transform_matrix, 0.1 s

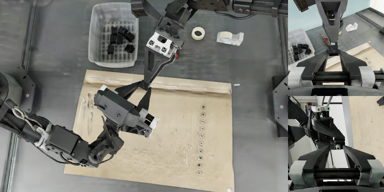R 22 2 212, -82 47 -34, 30 -15 -94, 27. L -4 16 193, 81 -46 -36, -50 -87 0, 23. Camera -168 -18 788, 24 5 -97, 4 -100 -4
right matrix: 0.493 0.303 -0.815 0.022 0.870 -0.154 0.469 0.002 0.016 -0.940 -0.340 0.212; gripper: 0.027
left matrix: 0.308 -0.496 0.812 -0.004 -0.180 -0.868 -0.463 0.016 0.934 -0.004 -0.356 0.193; gripper: 0.023

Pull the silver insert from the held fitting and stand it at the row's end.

right matrix: 0.495 0.301 -0.815 0.022 0.869 -0.162 0.468 0.002 0.008 -0.940 -0.341 0.208; gripper: 0.024
left matrix: 0.309 -0.497 0.811 -0.004 -0.179 -0.868 -0.463 0.016 0.934 -0.002 -0.357 0.193; gripper: 0.000
